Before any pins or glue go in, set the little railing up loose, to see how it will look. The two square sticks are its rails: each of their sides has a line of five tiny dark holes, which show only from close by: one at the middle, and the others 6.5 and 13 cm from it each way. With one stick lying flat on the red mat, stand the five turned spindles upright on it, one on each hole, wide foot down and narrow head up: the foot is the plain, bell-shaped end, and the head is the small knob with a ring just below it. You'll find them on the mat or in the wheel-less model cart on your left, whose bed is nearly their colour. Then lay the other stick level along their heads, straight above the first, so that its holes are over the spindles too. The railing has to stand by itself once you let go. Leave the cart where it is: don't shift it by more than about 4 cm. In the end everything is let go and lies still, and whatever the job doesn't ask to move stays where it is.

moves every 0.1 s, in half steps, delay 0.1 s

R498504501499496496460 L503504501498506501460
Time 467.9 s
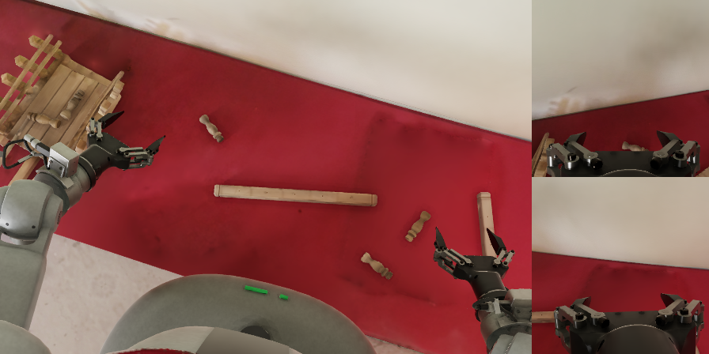C575 R593758295498560580600505498097e544705161 L440752346544556570585499447096e394698206

R497506499496492493460 L506508500497512503460
R491522499488470474460e581478479 L518524505491534511460
R485536500482452455475e615468479 L533542506485556517475
R482550495476436443486 L532554515486572529487
R476556497474428437494 L537566511489580537495
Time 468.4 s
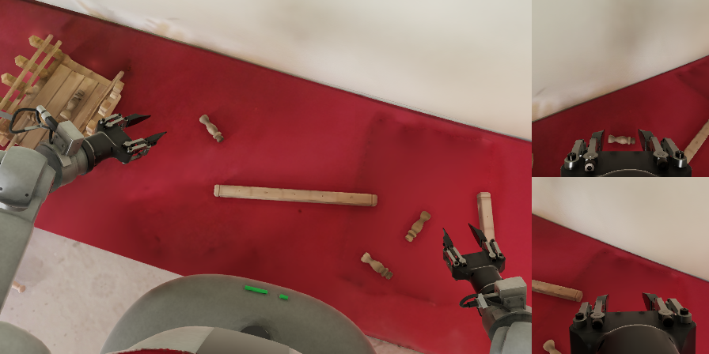C575 R591763295494568573596483523046e559701159 L447757347558565549564501423044e383694223

R479554498477424434500 L537570511493580544500
R474556498477424434500 L537570511499578549500
R477560495476426432500 L542568512505574555500
R474558496477424434500 L542564514510572558500
R472560492477426434500 L550560512515568560500
